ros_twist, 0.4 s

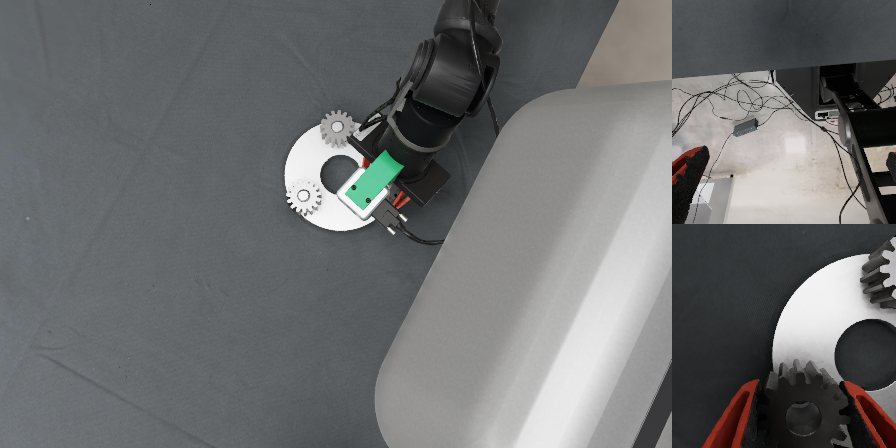R 240 -129 49, 10 33 -94, 96 -28 0, 42. L 131 236 180, -29 1 -96, -13 -99 3, 97. Camera 211 56 924, 7 -14 -99, -90 -44 0

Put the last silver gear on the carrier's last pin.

right_twist: {linear: {x: 0.002, y: 0.001, z: -0.041}, angular: {x: 0.00, y: 0.00, z: 0.00}}
right_gripper: {position: 0.000}
left_twist: {linear: {x: 0.000, y: 0.000, z: 0.000}, angular: {x: 0.00, y: 0.00, z: 0.00}}
left_gripper: {position: 0.097}
